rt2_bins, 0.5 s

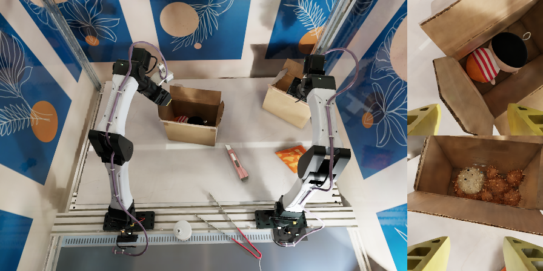R 436 -387 269, 55 -20 -81, -46 -88 -9, 43. L 440 163 253, 26 -35 -90, -69 -72 8, 53. Camera -169 -5 998, 50 0 -87, -1 -100 -1

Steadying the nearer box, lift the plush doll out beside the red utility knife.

0 115 170 130 132 124 139 134 127 122 128 132 116 97 106
